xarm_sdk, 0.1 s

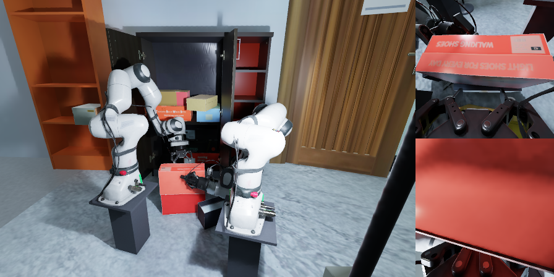R 234 99 302, 7 99 13, 18 12 -98, 0. L 374 158 294, -47 -25 -85, -37 93 -7, 89. Camera -730 -333 921, 91 26 -33, 27 -96 1
right.set_servo_cartesian([233.7, 99.4, 302.4, -82.4, -10.0, -5.2])
right.set_gripper_position(3)
left.set_servo_cartesian([374.3, 158.3, 294.3, -175.3, -31.9, -160.6])
left.set_gripper_position(840)

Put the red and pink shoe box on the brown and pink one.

right.set_servo_cartesian([233.0, 99.7, 304.6, -82.3, -9.8, -5.1])
left.set_servo_cartesian([374.5, 160.6, 295.3, -175.6, -31.5, -160.6])
left.set_gripper_position(832)
